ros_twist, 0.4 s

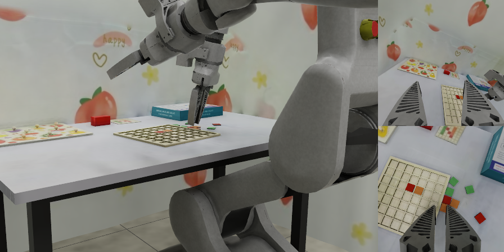R 515 -50 33, 20 10 -97, 47 -88 0, 28. L 369 240 207, 94 -4 -34, 8 -94 34, 119. Camera -440 707 230, 78 -60 -18, -61 -79 1

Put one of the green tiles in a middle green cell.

right_twist: {linear: {x: -0.008, y: -0.083, z: -0.009}, angular: {x: 0.00, y: -0.01, z: 0.21}}
right_gripper: {position: 0.029}
left_twist: {linear: {x: 0.000, y: 0.000, z: 0.000}, angular: {x: 0.00, y: 0.00, z: 0.00}}
left_gripper: {position: 0.119}
